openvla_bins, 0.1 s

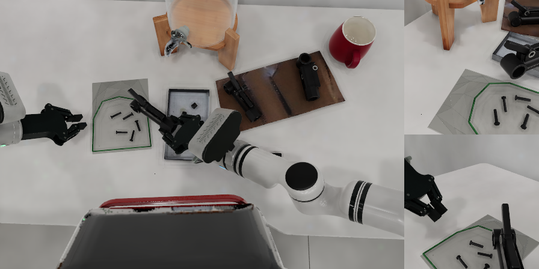R -67 -17 764, -68 -30 67, 61 -74 29, 30. L -268 -27 772, 58 -11 81, 50 83 -25, 14. Camera 796, 0 -29 -96

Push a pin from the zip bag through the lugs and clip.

128 128 128 128 128 128 0 128 128 128 128 128 128 56
